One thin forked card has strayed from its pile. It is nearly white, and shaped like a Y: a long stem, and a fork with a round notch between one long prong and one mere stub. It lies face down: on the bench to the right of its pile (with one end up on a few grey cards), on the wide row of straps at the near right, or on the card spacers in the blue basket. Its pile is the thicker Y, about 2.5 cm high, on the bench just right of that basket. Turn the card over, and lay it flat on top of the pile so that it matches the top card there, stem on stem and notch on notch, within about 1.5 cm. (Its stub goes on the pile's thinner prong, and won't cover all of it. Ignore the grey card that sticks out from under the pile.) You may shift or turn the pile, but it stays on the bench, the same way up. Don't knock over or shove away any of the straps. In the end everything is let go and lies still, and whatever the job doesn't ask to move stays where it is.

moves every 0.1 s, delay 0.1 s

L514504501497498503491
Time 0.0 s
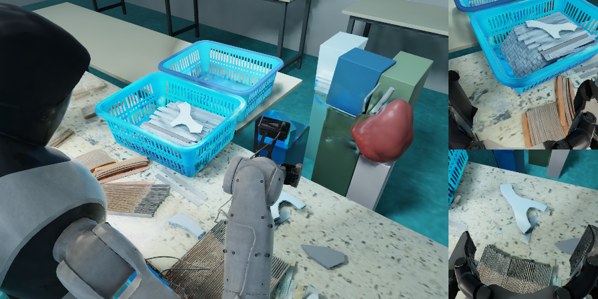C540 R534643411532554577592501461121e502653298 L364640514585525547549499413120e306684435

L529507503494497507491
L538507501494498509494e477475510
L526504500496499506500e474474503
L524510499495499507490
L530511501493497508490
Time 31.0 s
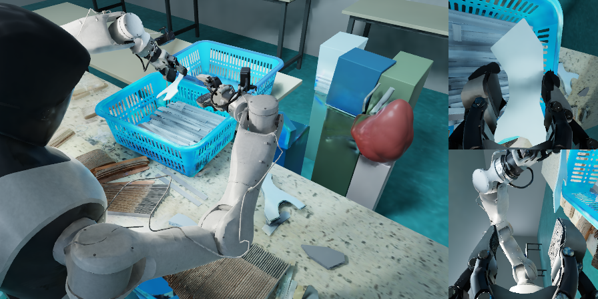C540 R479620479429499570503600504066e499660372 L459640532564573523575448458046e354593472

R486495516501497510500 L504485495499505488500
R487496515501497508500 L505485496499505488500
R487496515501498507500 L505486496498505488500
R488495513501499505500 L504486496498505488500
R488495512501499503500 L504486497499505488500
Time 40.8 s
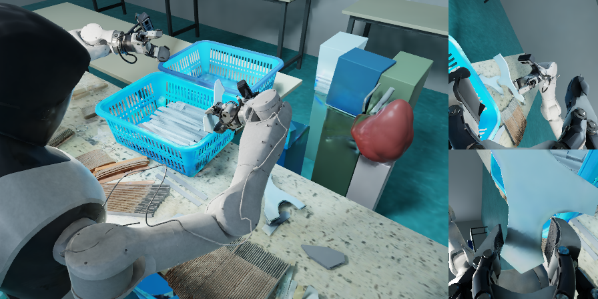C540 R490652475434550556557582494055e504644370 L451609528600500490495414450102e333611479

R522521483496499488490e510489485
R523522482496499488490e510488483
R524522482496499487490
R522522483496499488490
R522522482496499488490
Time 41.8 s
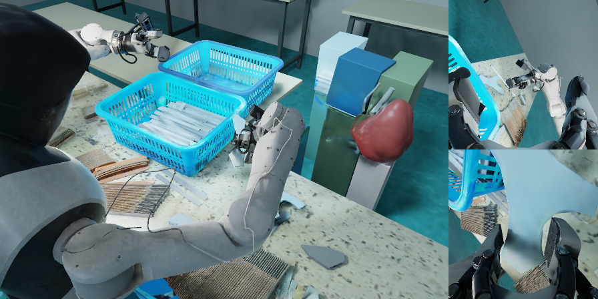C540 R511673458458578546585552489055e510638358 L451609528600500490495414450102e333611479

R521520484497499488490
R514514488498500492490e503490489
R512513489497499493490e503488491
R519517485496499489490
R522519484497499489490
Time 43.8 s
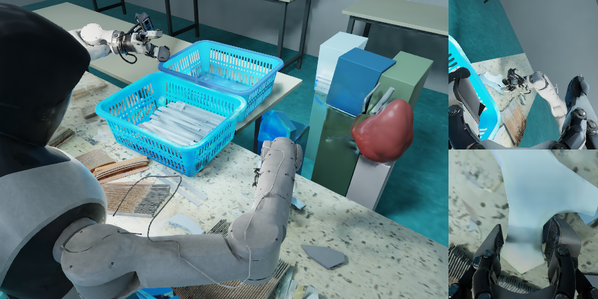C540 R538702438502595532599502489055e514635344 L451609528600500490495414450102e333611479

R500508499e500497501
R500509499e500497501
R501504500
R500504501
R500506500
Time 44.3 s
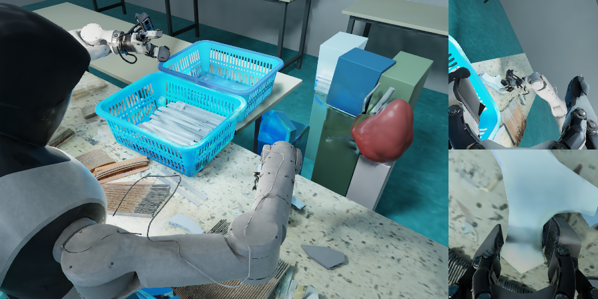C540 R538705437502595532599502490055e514635344 L451609528600500490495414450102e333611479

R500508499
R500505499
R501502499
R501501500
hold
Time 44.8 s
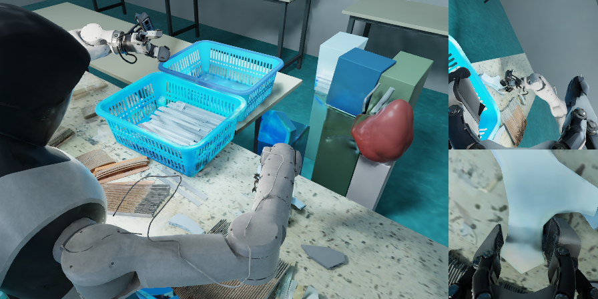C540 R538707437502595532599502490054e514636344 L451609528600500490495414450102e333611479

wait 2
R501504500500500499490
R502506500
R501507499
R501505499
R500505499
R500506500
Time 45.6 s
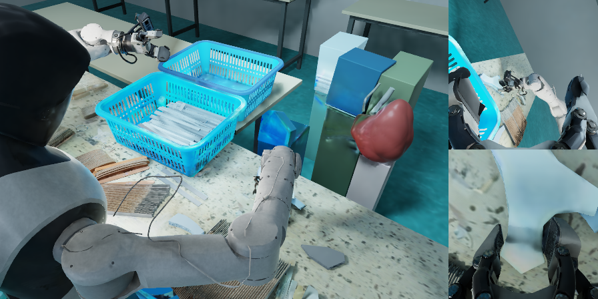C540 R539709437502595532599501490054e513636344 L451609528600500490495414450102e333611479

R500506500
R500506500
R500506500
R500506499
R500505499
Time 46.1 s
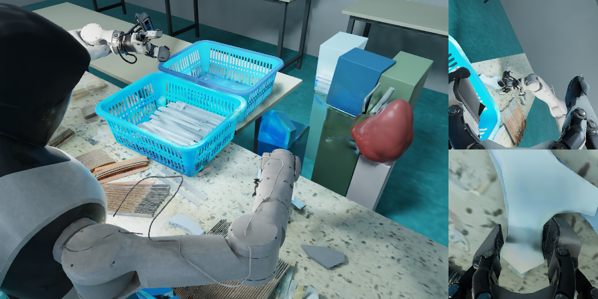C540 R539712437502595532599501490054e513637344 L451609528600500490495414450102e333611479

R500505500
R500500500
R500500500
hold
hold
R500500500500500500514
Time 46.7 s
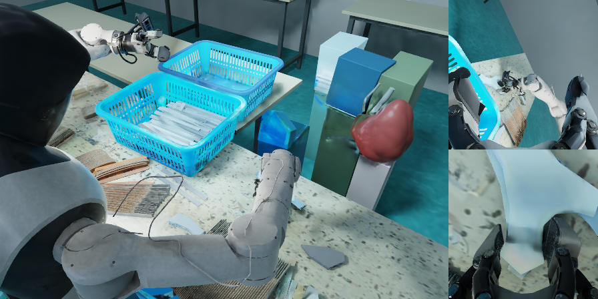C540 R539712438503595532599501490054e513638344 L451609528600500490495414450102e333611479

R500500500500500500514
R499500500500500500511
R500500500
R500500500
hold
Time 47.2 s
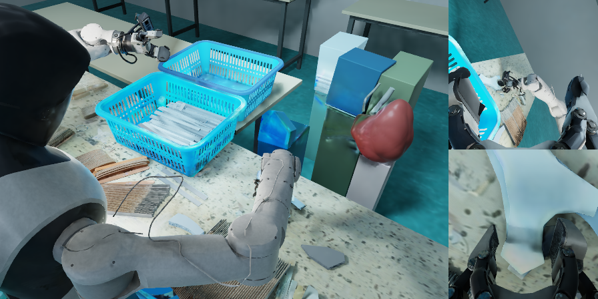C540 R539712438503595532599501490067e513637344 L451609528600500490495414450102e333611479

hold
R499490499
R499480499
R500464498
R499453496
R498447493
R496447490
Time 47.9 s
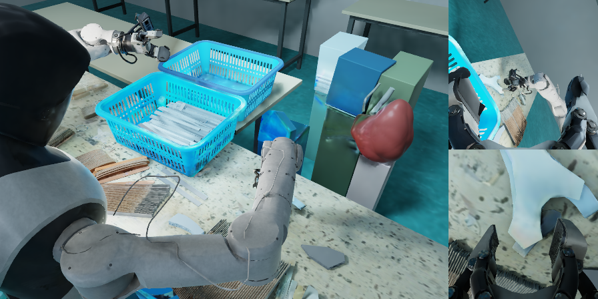C540 R538698435502595531599501490067e514633342 L451609528600500490495414450102e333611479

R498468494
R500488500
hold
hold
L498510496501500508500
L496519492502501516500
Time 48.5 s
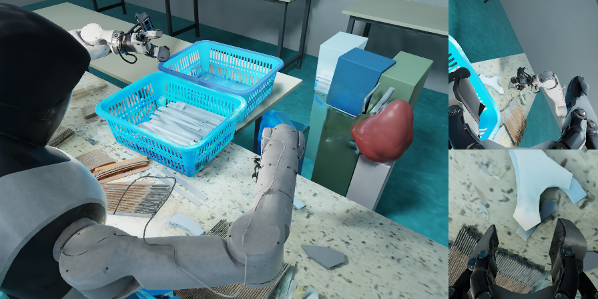C540 R537687433503595532599501490067e514629338 L451610528600503491498414450102e333610478

L494520489503502518493
L494520490503502518493
L495521489503502518492
L495521490503502518495
L495521489502502518493
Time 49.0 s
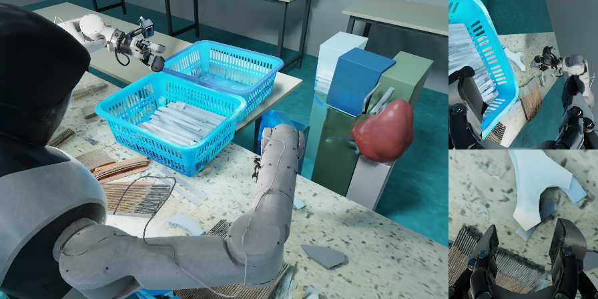C540 R537687433503595532599501490067e514629338 L448622523593535489524420445093e333605476

L495521490503501518495
L495521491503501518494
L495521489503502519500
L494521490503502519494
L494520491503502518495
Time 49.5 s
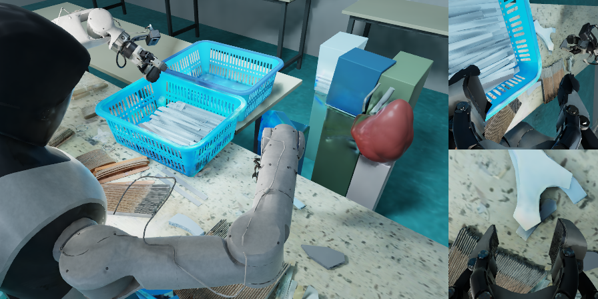C540 R537687433503595532599501490067e514629338 L445634518575565489548435441084e338598474

L494521492503501518493
L494521492502501519500
L494521491502502519494
L494521492503502518500
L494521491503501518494
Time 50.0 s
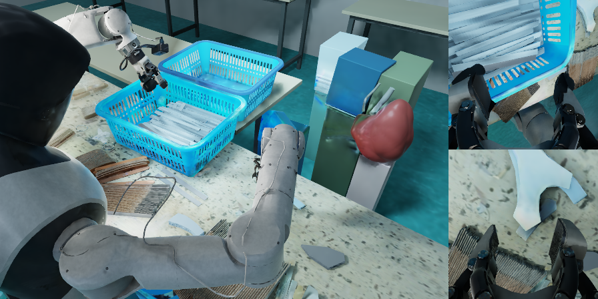C540 R537687433503595532599501490067e514629338 L442645513548587490564457436074e349593472

L493522491503501519500
L494522491503502519494
L494522492503501519495
L493523492503501518494
L493523492502502517500
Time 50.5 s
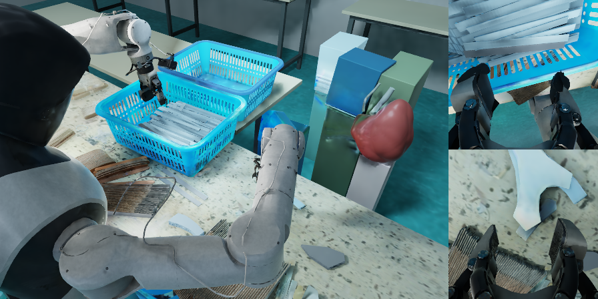C540 R537687433503595532599501490067e514629338 L438656508516598494572484433065e363591468

L495523493501501513500e526500491
L496524495501500509500e520500492
L494522499502500507500
L496520498501500504500
L497520497
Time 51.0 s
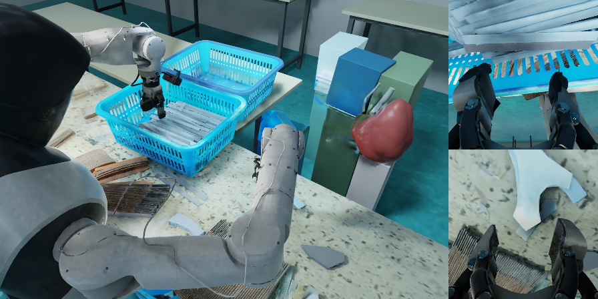C540 R537687433503595532599501490067e514629338 L436667505499600497573499432063e372591466

L497519497
L497518497
L497517498
L497516498e504500498
L497514498e505499497
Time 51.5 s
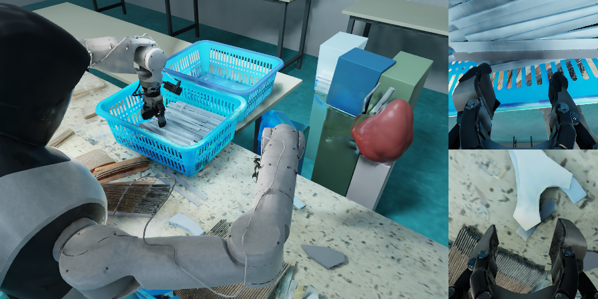C540 R537687433503595532599501490067e514629338 L435676504498600497573499432063e372593467

L496508500
L498506500
L499506499
L499507499
L498506499
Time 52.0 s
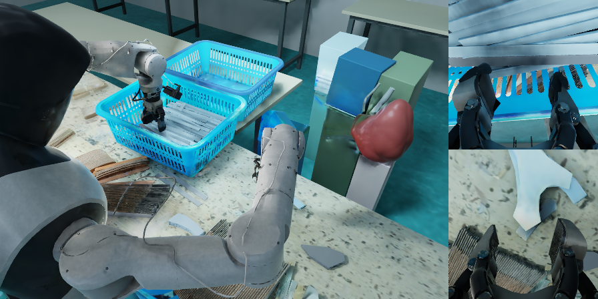C540 R537687433503595532599501490067e514629338 L435680503498600497573500431063e373593466

L498506500
L498506500
L498507499e505500498
L498506499e505499497
L498503501
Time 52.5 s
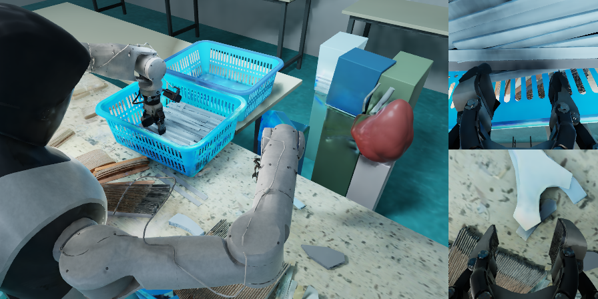C540 R537687433503595532599501490067e514629338 L434683503498600496573499432063e374593466

hold
hold
hold
L500502500
L500505500
L500506500
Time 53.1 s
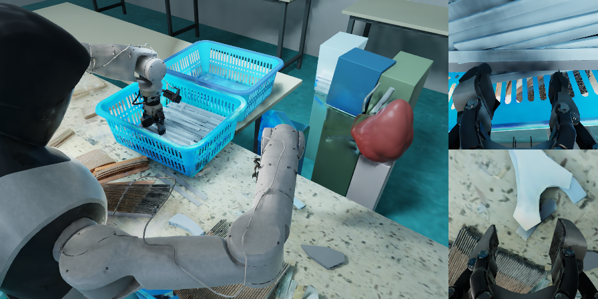C540 R537687433503595532599501490067e514629338 L434683503498600497573500432063e374593466

L499507499
L499507499
L499507499
L499505499
L499505499
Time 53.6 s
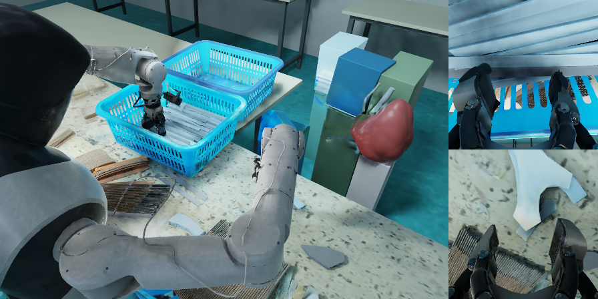C540 R537687433503595532599501490067e514629338 L434686503498600497573500431063e374594466

L499505500
L499505499
L499504500
L499504500
L499504499e505500497
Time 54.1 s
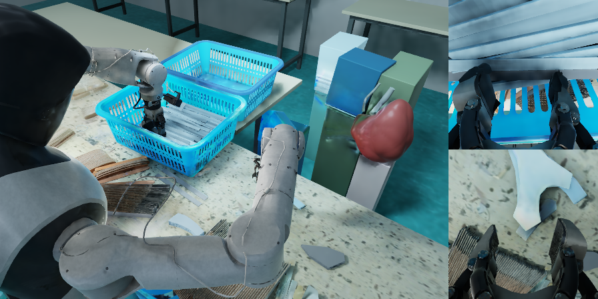C540 R537687433503595532599501490067e514629338 L434687503498600497573500431063e375594467

L500504499e505500497
L500500500
hold
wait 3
L504501504500497500500
L507502508500494500500
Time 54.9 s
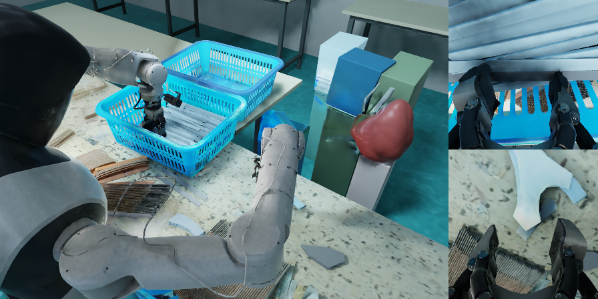C540 R537687433503595532599501490067e514629338 L435687504498600497573500432063e376594466

L509503510500493500500
L508503509500494500500
L505502505500496500500
L504502504500497500500
L504501505500497501500
